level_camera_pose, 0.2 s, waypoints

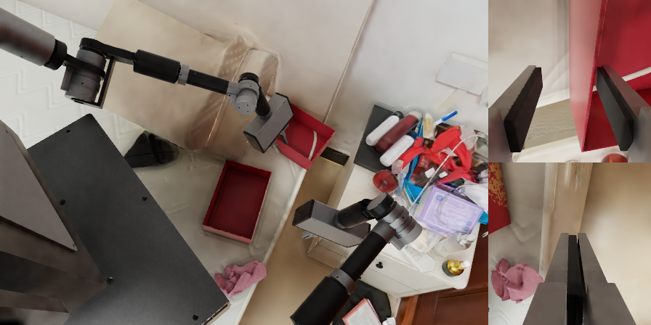R 163 882 222, -31 95 4, 91 31 -29, 0. L 116 930 517, 36 93 -9, 61 -16 77, 30. Camera 1005, 0 90 44, 100 0 0
R541720305469595504591531471000 L529732379536593491561484577030

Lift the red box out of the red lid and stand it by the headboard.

R540721306469595503591531471000 L529725379536593492561483577030
